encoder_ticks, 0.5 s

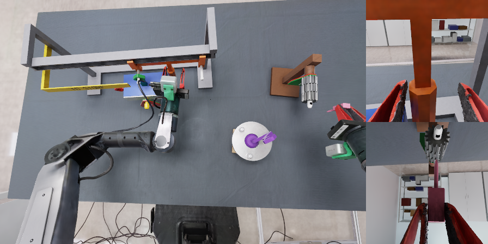R joints 38 98 -22 -59 -85 -92, 389 -371 292, 80 -12 -59, 14 99 -1, 15. L joints -8 159 -68 122 84 -88, 548 52 196, 99 -13 -6, -13 -99 -3, 50. Camera 304 -8 717, 15 7 -99, -2 -100 -7
2475,3166,1794,1371,1077,1001,15,1961,3855,1272,3435,2998,1046,50

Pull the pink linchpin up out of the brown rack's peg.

2411,3175,1690,1546,1159,1038,0,1961,3855,1272,3435,2998,1046,51
